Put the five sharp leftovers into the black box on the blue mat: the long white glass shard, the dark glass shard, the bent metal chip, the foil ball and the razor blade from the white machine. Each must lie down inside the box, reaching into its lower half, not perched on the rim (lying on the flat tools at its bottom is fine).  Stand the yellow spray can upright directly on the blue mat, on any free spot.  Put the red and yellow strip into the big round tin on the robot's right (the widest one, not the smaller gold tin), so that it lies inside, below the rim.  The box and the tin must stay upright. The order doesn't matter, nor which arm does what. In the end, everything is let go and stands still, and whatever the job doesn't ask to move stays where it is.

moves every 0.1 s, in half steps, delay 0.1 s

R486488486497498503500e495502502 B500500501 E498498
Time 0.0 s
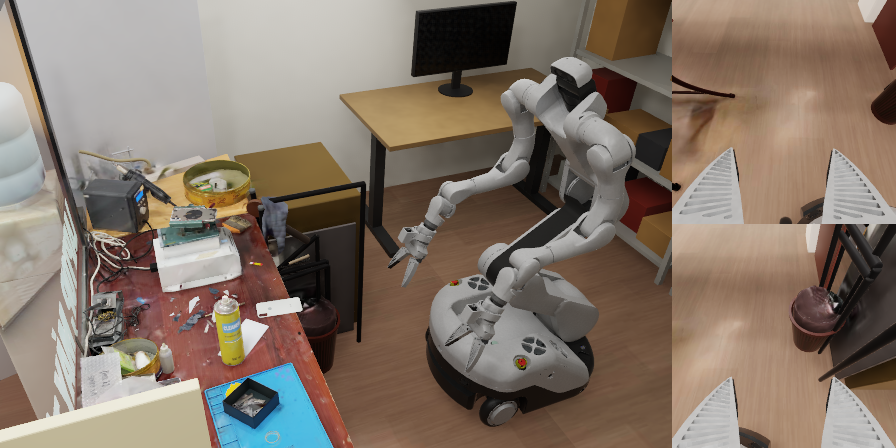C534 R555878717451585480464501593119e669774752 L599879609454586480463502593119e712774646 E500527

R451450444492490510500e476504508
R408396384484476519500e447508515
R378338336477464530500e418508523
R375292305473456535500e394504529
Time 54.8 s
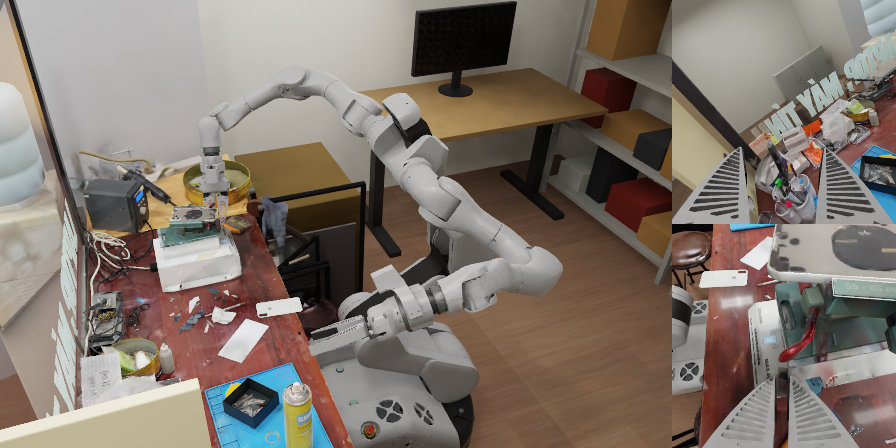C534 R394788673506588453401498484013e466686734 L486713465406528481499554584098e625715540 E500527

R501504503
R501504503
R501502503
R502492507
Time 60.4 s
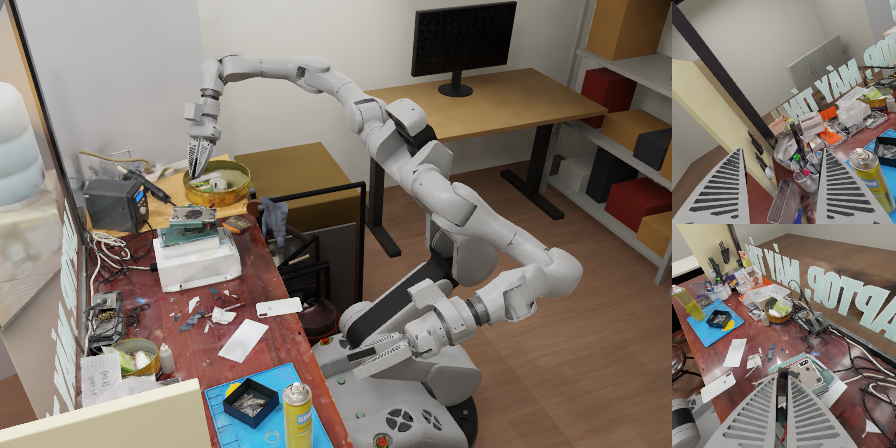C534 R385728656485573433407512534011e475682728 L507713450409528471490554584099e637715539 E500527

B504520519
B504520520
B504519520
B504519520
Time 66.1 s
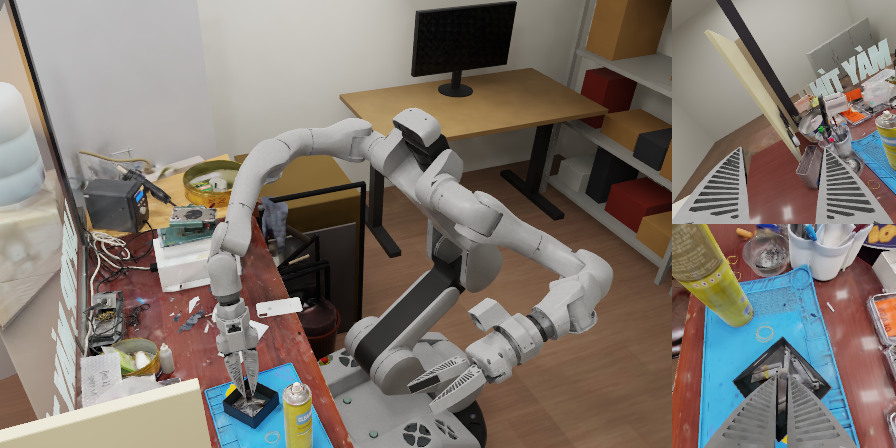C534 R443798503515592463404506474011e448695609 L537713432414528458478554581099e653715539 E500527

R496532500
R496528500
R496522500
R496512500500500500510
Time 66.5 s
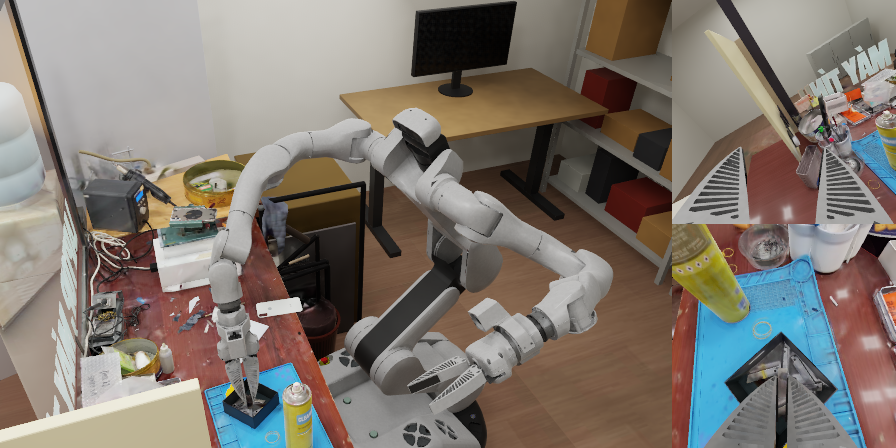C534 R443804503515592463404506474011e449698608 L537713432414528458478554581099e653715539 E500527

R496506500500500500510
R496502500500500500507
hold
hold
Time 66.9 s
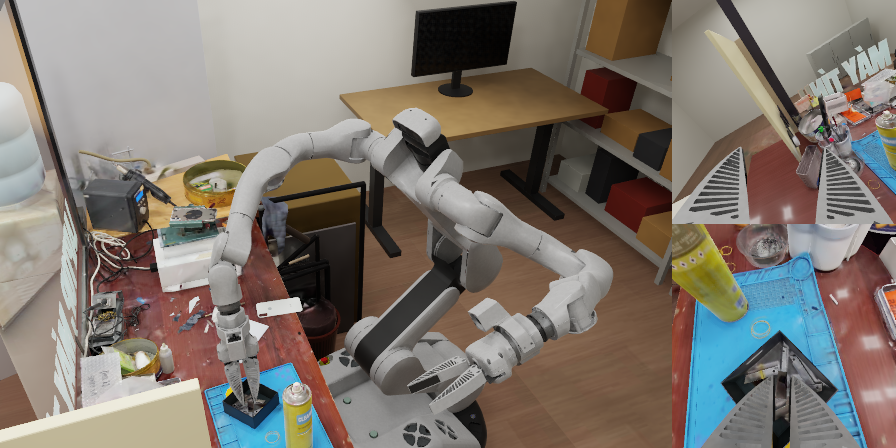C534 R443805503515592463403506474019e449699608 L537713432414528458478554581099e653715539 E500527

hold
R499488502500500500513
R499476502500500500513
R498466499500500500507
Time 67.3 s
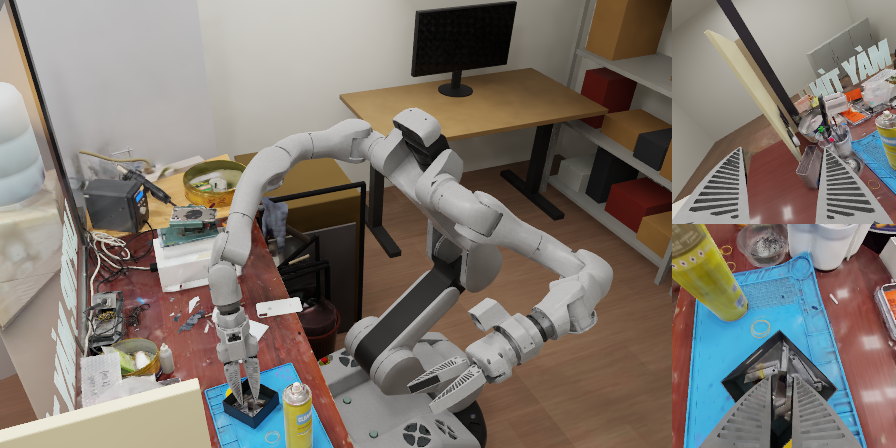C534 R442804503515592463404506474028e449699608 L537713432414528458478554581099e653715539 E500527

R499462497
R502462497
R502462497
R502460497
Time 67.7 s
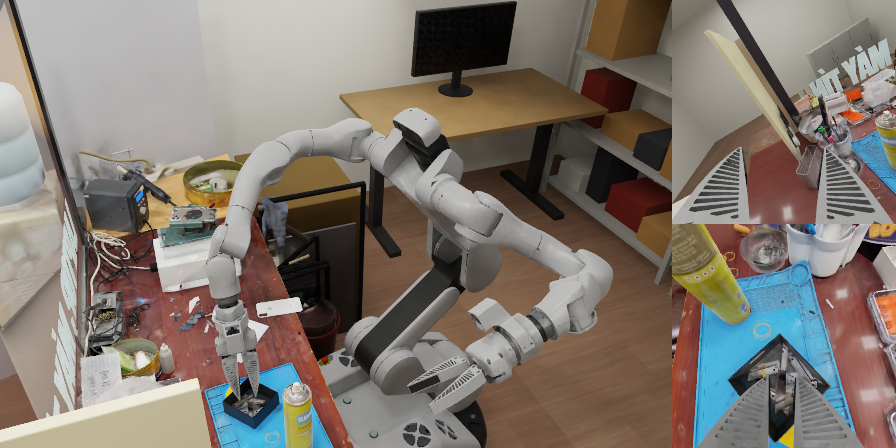C534 R442799503515592464404506474031e449695608 L537713432414528458478554581099e653715539 E500527

R502460497
R502474497
R502486497
R504492498
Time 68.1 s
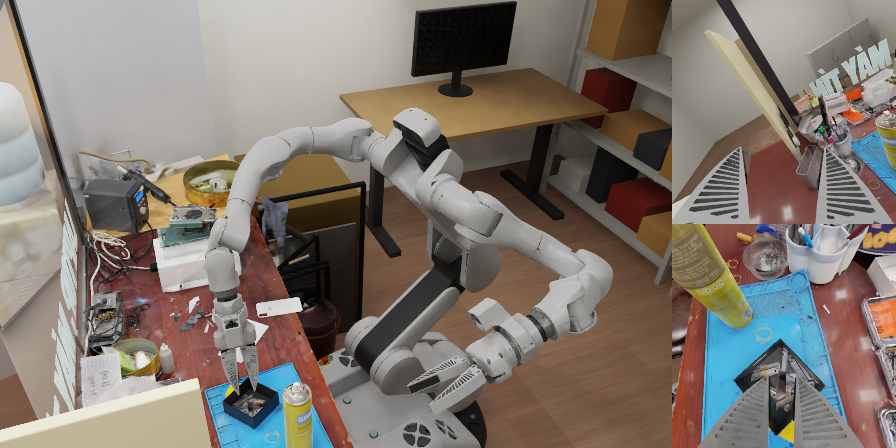C534 R442794503515592464404506474031e449693609 L537713432414528458478554581099e653715539 E500527

R504492498
R504492498
R503494499
hold
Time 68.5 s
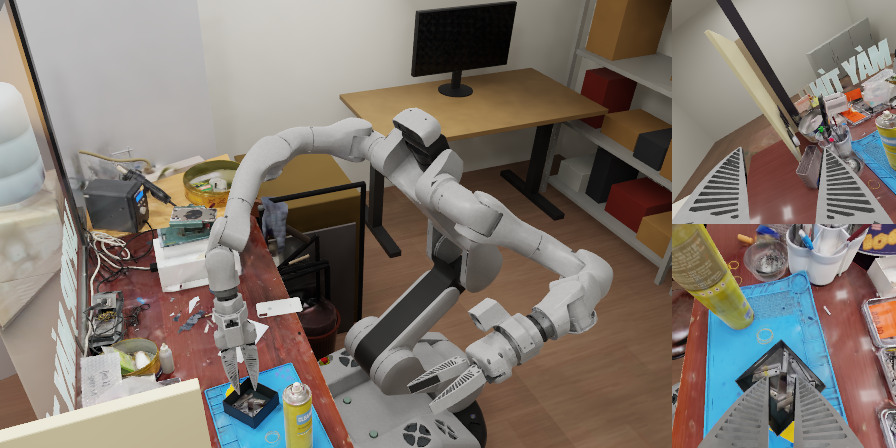C534 R442793503515592464404506474031e448692609 L537713432414528458478554581099e653715539 E500527

hold
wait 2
R474504519503504502500e495498508
R410512573510512506500e480492535
R335522651519522512500e464484572
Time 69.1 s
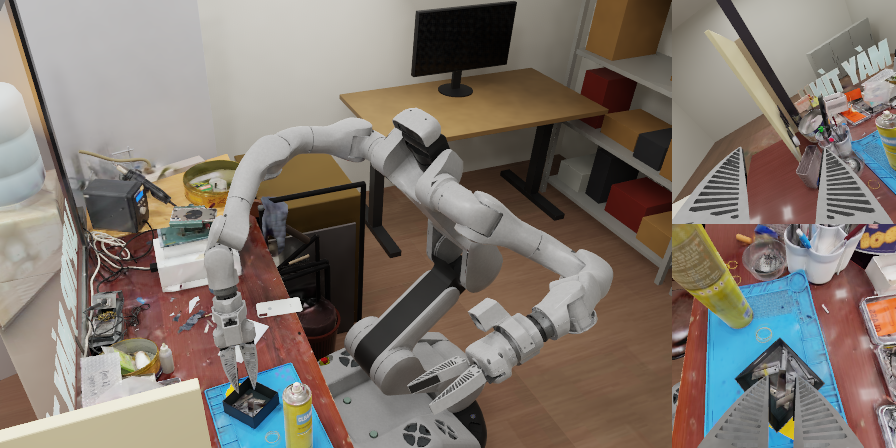C534 R439794506514592465403506476031e447691611 L537713432414528458478554581099e653715539 E500527

R288524723526530515500e455478604
R363510650518522509500e472486570
R372508677517526506500e476486582
R356520764526534504500e474484619
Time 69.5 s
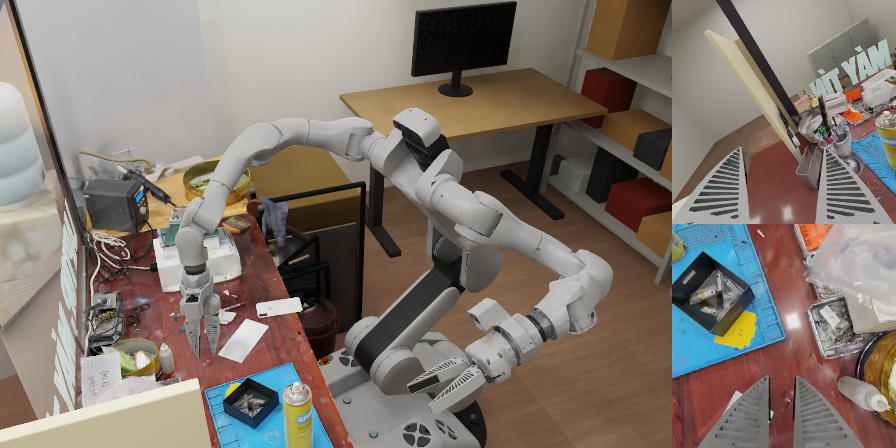C534 R407798540502597477400501493031e441689626 L537713432414528458478554581099e652715539 E500527

R394512696518526505500e483490589
R430508683516524501500e492494583
R439516729520528498500e497494598
R454518729519532496500e503498599
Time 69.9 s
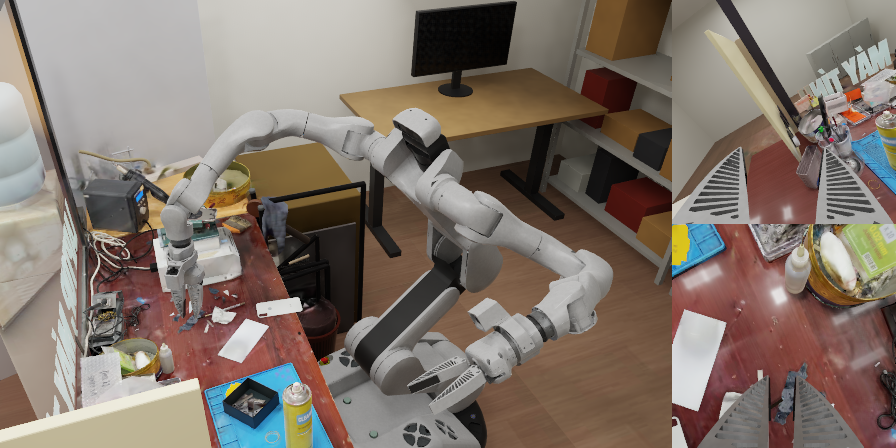C534 R387801584498600492401499512031e438687644 L537713432414528458478554581099e653715539 E500527

R480508639511520498500e503502562
R494504558506508499500e503502525
R498502518
R497502508
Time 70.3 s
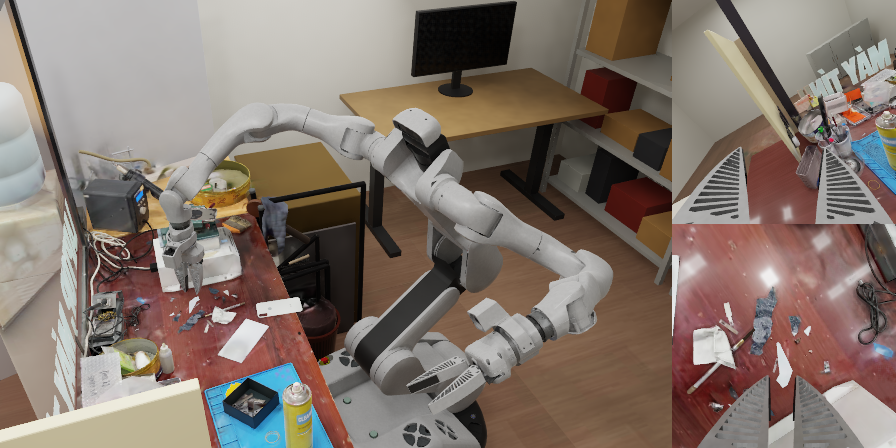C534 R383803608499600499403499525031e438686656 L537713432414528458478554581099e652715539 E500527

R496502507
R496502507
R497502508
R498502506
hold
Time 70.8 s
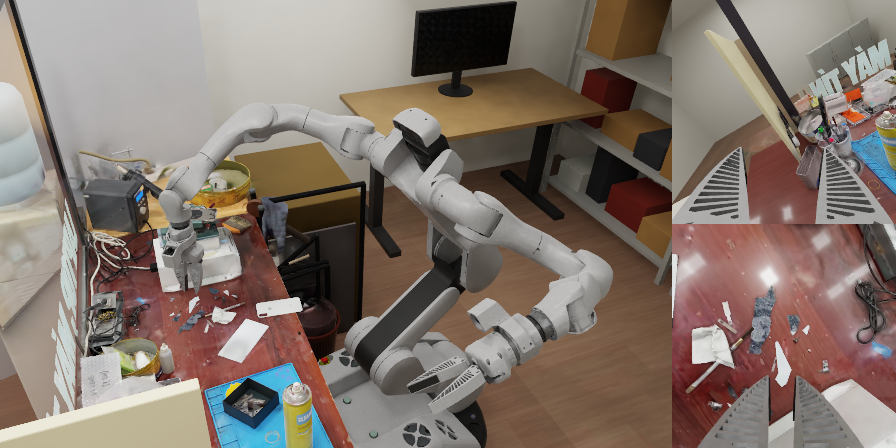C534 R383803608499600499403499525031e438686656 L537713432414528458478554581099e652715539 E500527

hold
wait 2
R502510501500486500506
R502520501500472500506
R505522496498468499500
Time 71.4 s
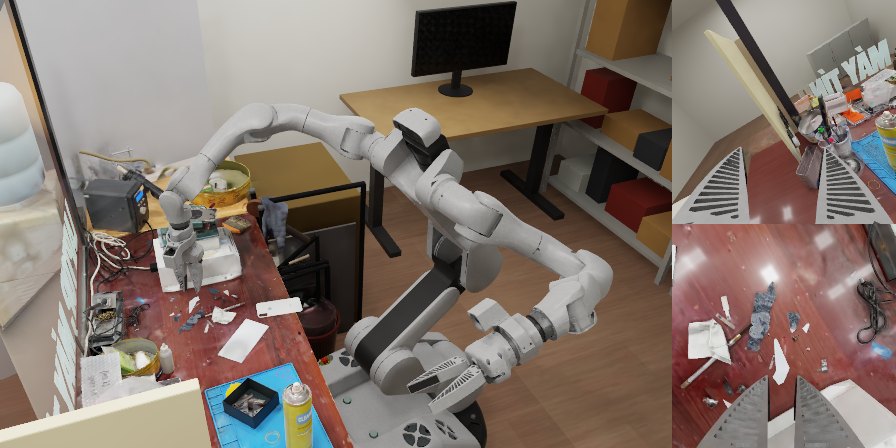C534 R382805610499600500402499518034e438687656 L537713432414528458478554581099e652715539 E500527

R503520495498468499500
R505520496498468499500
R505520496498468499500
R505522496498468499500
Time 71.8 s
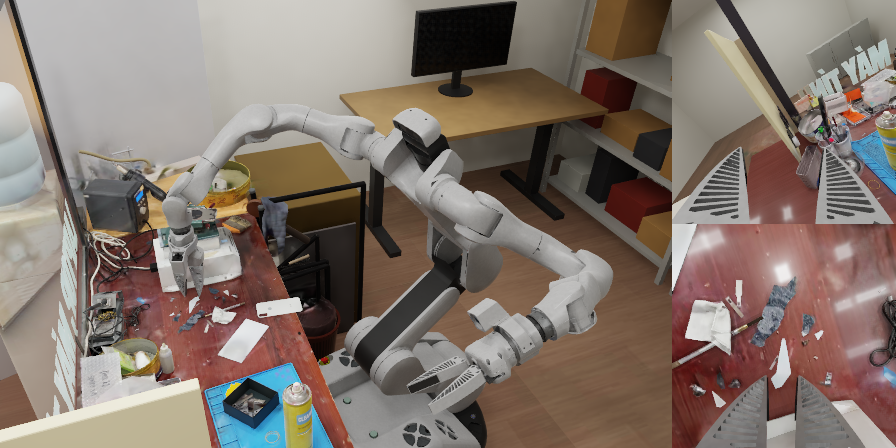C534 R383809610499600500400499495036e439687658 L537713432414528458478554581099e652715539 E500527

R507522497498468499500
R508520498499482497500
R507518497
R501514498
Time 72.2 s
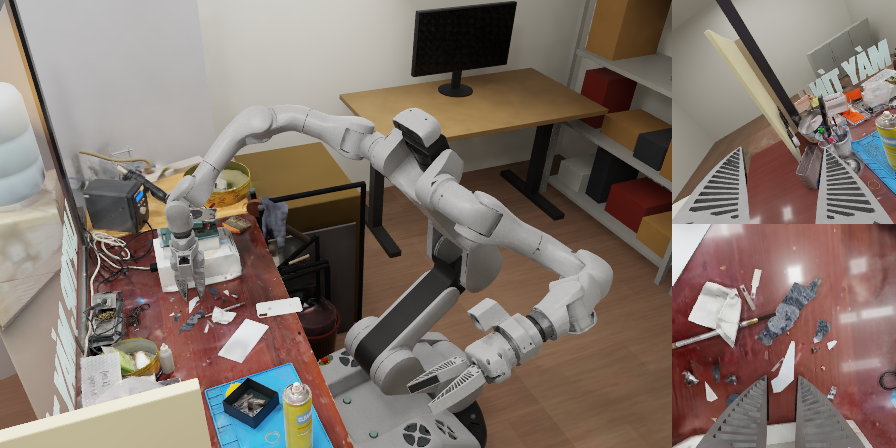C534 R383813610499600499402499479036e439688659 L537713432414528458478554581099e652715539 E500527

R503510495
R500506496
R498506496
R498504496
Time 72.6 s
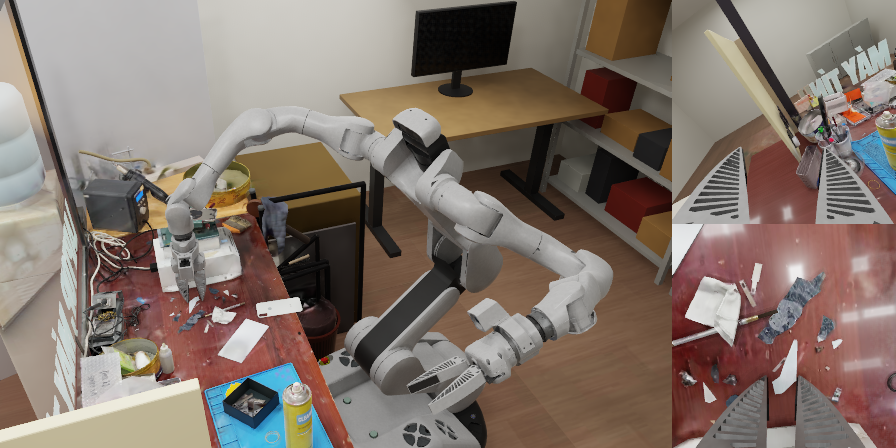C534 R384815611500600500402500479036e439689658 L537713432414528458478554581099e652715539 E500527

R497506498
R497506498
R499504497
R499504497
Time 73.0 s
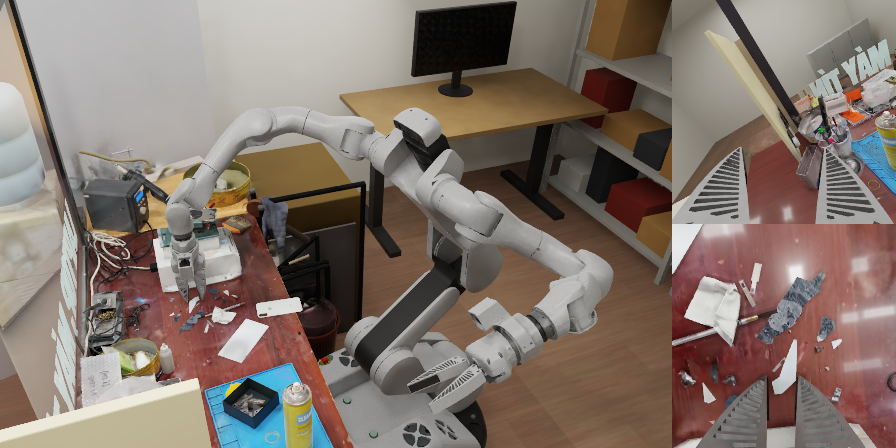C534 R384815611500600499402500479036e439690659 L537713432414528458478554581099e653715539 E500527

R498504496
R498504496
R498504499
R499504497499500502490
R498504496499500502490
R499502497499500502495
hold
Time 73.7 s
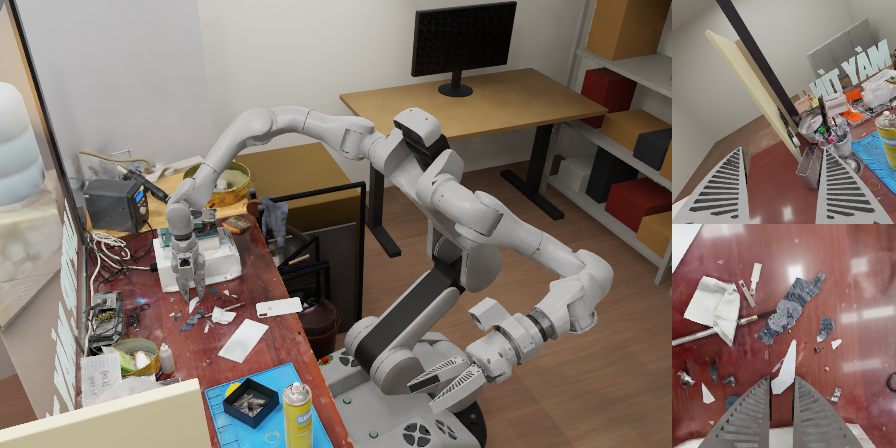C534 R383815611500600499402499479029e439690659 L537713432414528458478554581099e653715539 E500527

hold
hold
R499490497
R499478497
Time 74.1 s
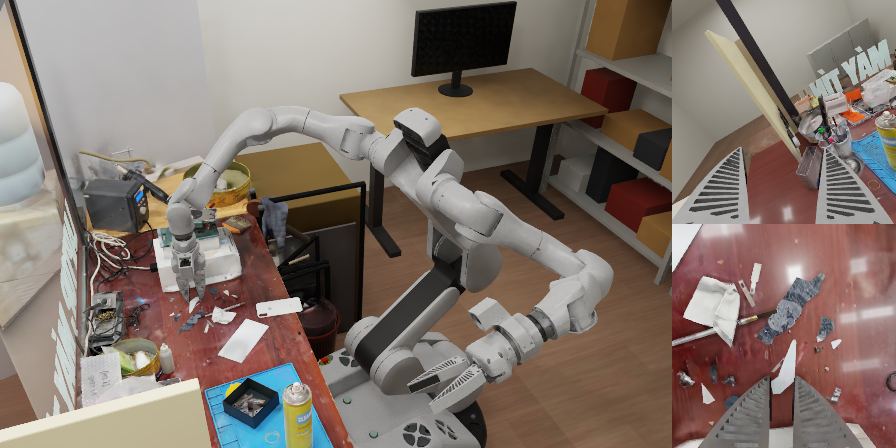C534 R384815611499600499402499479029e439689659 L537713432414528458478554581099e653715539 E500527

R497468498
R497466498
R497466498
R497466498
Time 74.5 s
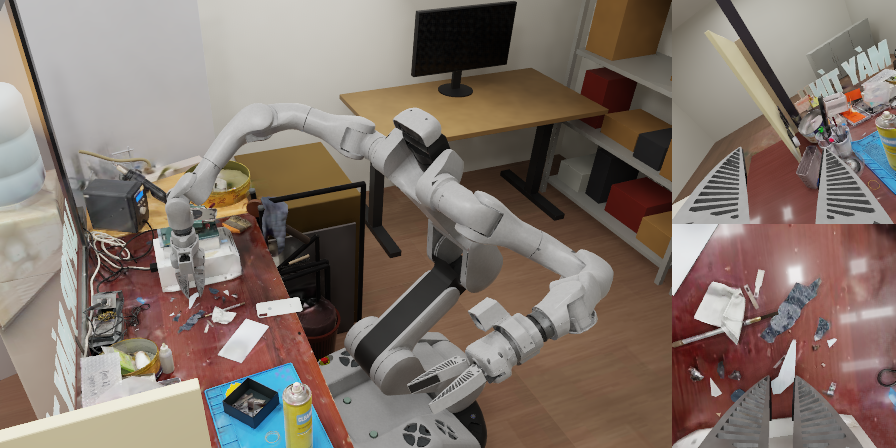C534 R384810611499600499402499479029e439686660 L537713432414528458478554581099e653715539 E500527

R497466498
R498466496
R498478496
R498490499
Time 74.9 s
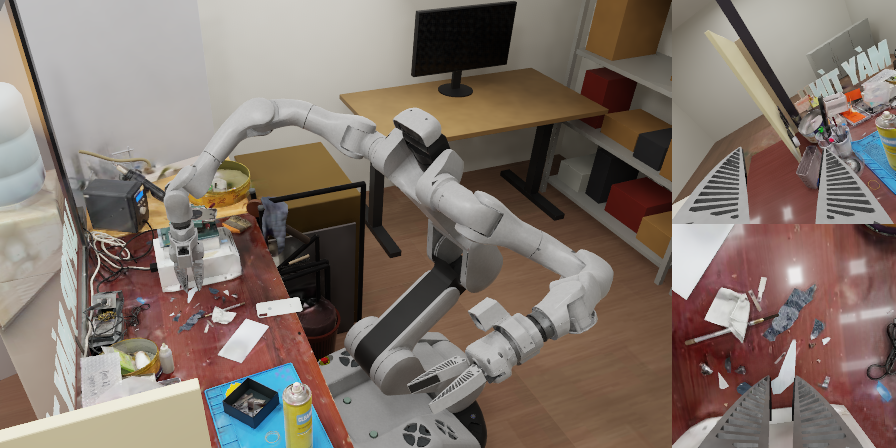C534 R384804610499600499402499479029e440683661 L537713432414528458478554581099e653715539 E500527

hold
hold
hold
hold
hold
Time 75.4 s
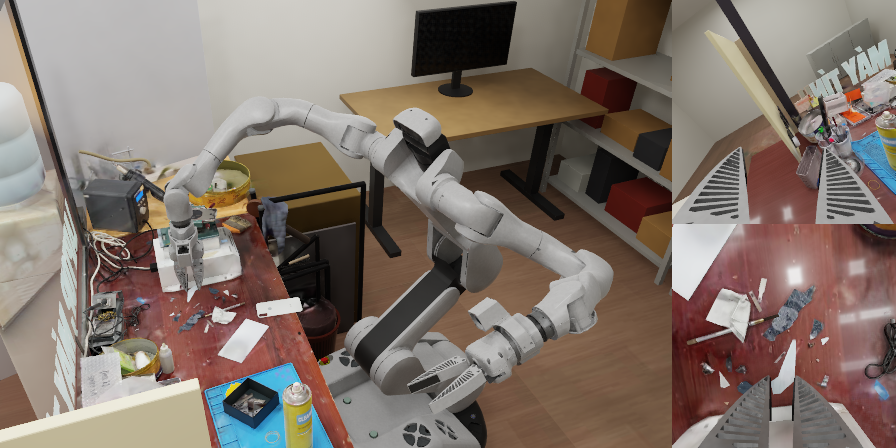C534 R384803611499600499402499479029e440683661 L537713432414528458478554581099e653715539 E500527

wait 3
R500500488498498499500e498500492
R509498460497496498500e494496475
R521492414493492496500e493488451
R535488375492488495500e492484426
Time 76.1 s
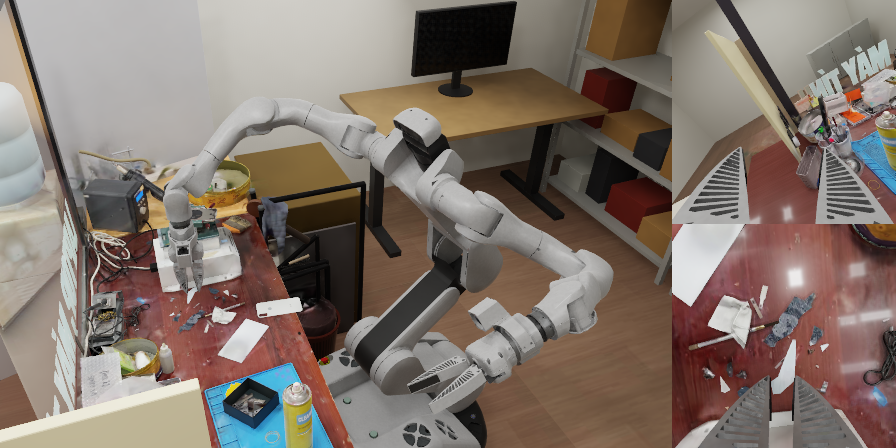C534 R385802606500600497403500477029e440681658 L537713432414528458478554581099e653715539 E500527

R545486344489484495500e497482408
R563486319486480496500e503480395
R581484298484478495500e512482384
R599484288483476494500e522486379
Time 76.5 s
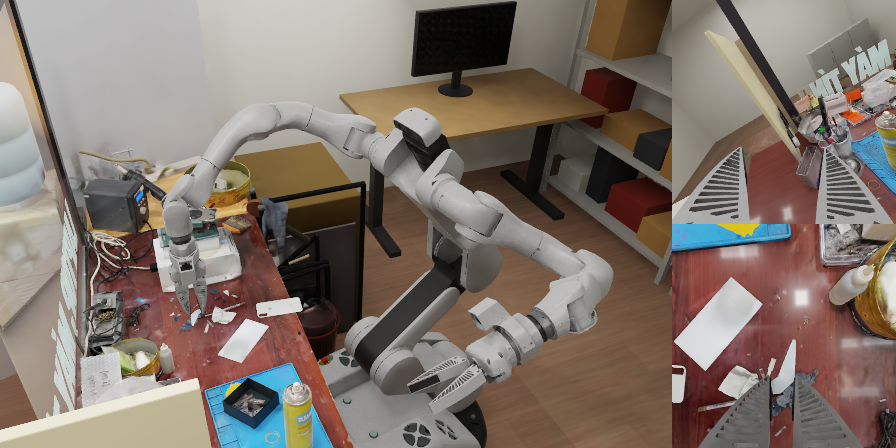C534 R395798574505599489406501467029e440677641 L537713432414528458478554581099e653715539 E500527

R614486288480476494500e532490378
R628488295480476494500e540494385
R637486307482476495500e547500392
R635490332483478494500e549504405
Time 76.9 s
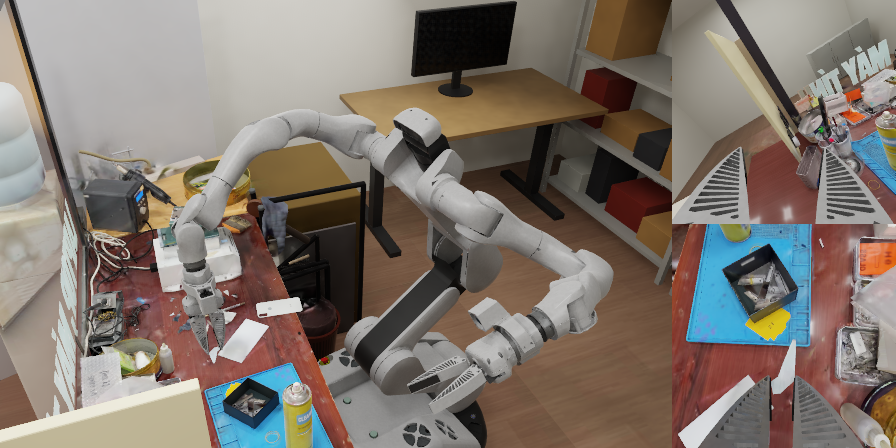C534 R418794533512596476412499453029e446675619 L537713432414528458478554581099e653715539 E500527

R625494364485482493500e544506424
R602496396489486495500e537508443
R565500439492492497500e521506466
R529504473e509504487
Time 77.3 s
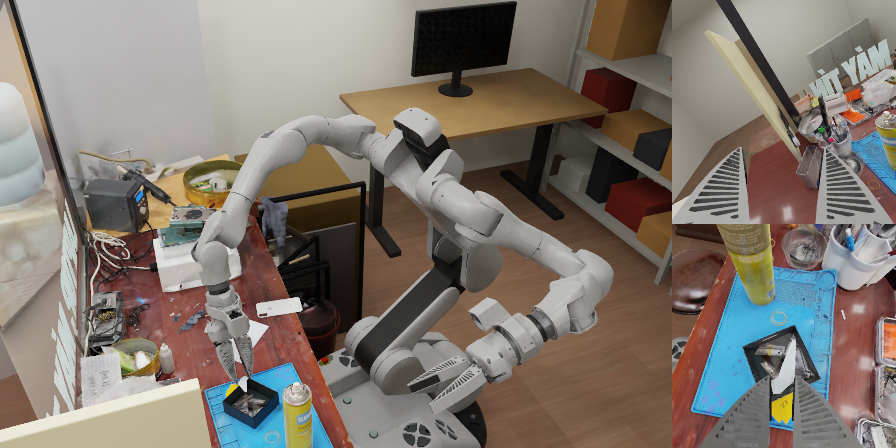C534 R440792509518593469417498444029e454675605 L537713432414528458478554581099e653715539 E500527

R511504490
R505500492
R504500493
R504500493
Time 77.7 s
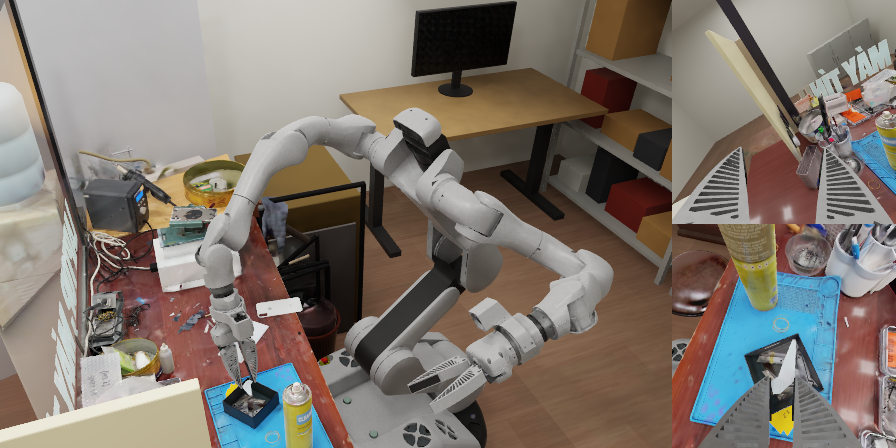C534 R442792507518593469418497443029e455675604 L537713432414528458478554581099e653715539 E500527

R503502495
R502502497
hold
hold
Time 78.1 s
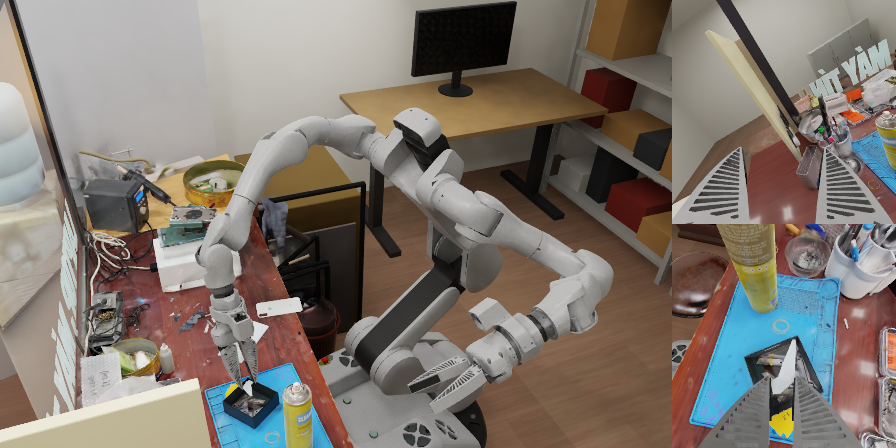C534 R442792507519593468418497444029e455675603 L537713432414528458478554581099e653715539 E500527

hold
R501514498
R501526498
R500532500
R499534502
R499534502e490540501
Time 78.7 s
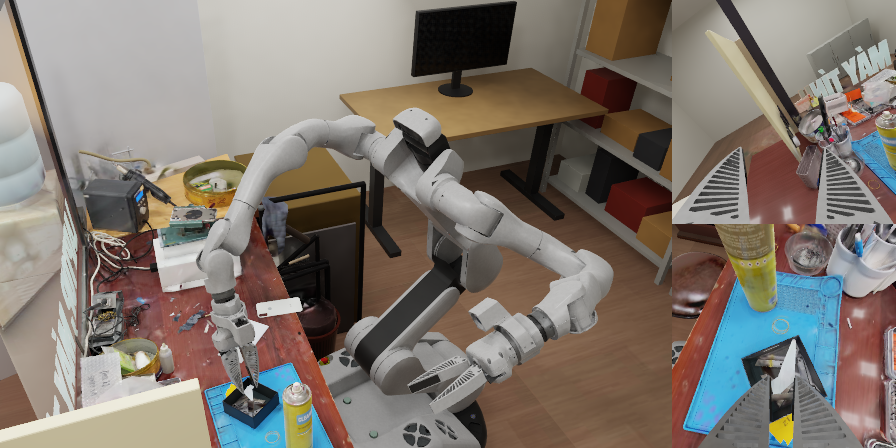C534 R443796506519593468417497444029e455679603 L537713432414528458478554581099e653715539 E500527

R498534503e490542501
R491536506
R495532504
R499526502
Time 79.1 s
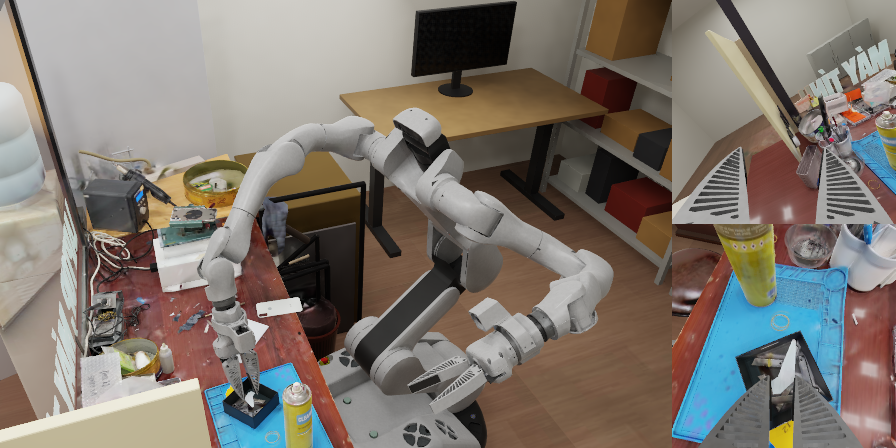C534 R443802505519593468417498444029e453684603 L537713432414528458478554581099e653715539 E500527

R498522503
R495514504502500501509
R495508504503500502509
R495506504503500502506
